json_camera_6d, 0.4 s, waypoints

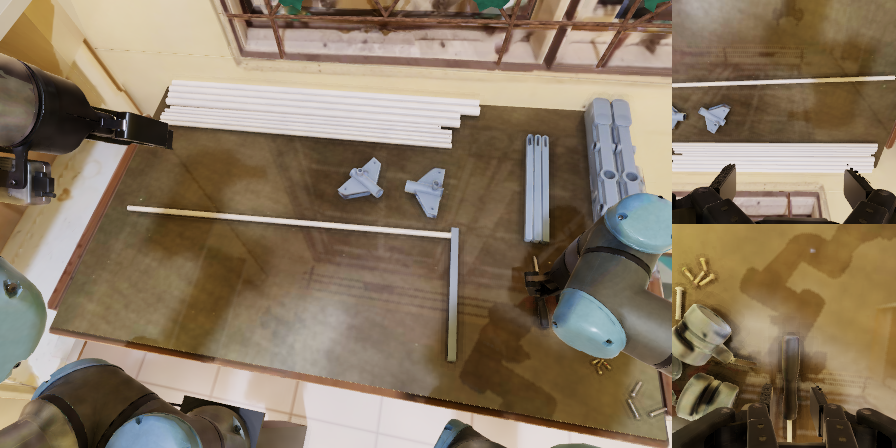R 398 134 750, 10 44 89, -99 -4 13, 34. L -253 -112 513, 19 -4 98, -97 -13 18, 87. Camera 811, -9 -44 -89
{"right": {"position": [0.398, 0.134, 0.750], "rotation": [-0.096, 0.898, -0.429, -0.991, -0.043, 0.130], "gripper": 0.034}, "left": {"position": [-0.253, -0.112, 0.513], "rotation": [-0.124, 0.990, 0.067, -0.974, -0.134, 0.181], "gripper": 0.087}}

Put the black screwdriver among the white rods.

{"right": {"position": [0.400, 0.148, 0.778], "rotation": [-0.095, 0.897, -0.432, -0.991, -0.043, 0.130], "gripper": 0.034}, "left": {"position": [-0.253, -0.112, 0.513], "rotation": [-0.124, 0.990, 0.067, -0.974, -0.134, 0.181], "gripper": 0.087}}
